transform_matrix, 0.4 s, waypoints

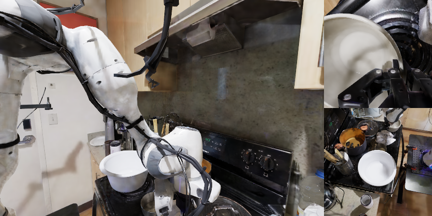R 424 -246 66, -8 -10 -99, 58 81 -13, 8. Camera 145 -452 518, 64 75 -12, 76 -65 0
matrix: -0.811 0.579 -0.085 0.424 0.585 0.805 -0.097 -0.246 0.012 -0.129 -0.992 0.066; gripper: 0.008

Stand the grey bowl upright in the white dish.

matrix: -0.817 0.574 -0.058 0.427 0.577 0.812 -0.088 -0.243 -0.003 -0.105 -0.994 0.138; gripper: 0.000
